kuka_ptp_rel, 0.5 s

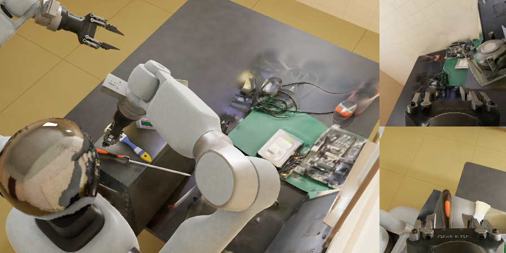R joints 79 82 -81 101 99 -31 -51, 232 182 461, -21 43 -88, 90 43 0, 48. L joints 26 17 -3 -95 -56 4 64, 475 385 517, 60 -59 -54, -79 -35 -51, 45. Camera -145 -450 1473, 44 39 -81, 66 -75 0

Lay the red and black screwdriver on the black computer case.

END
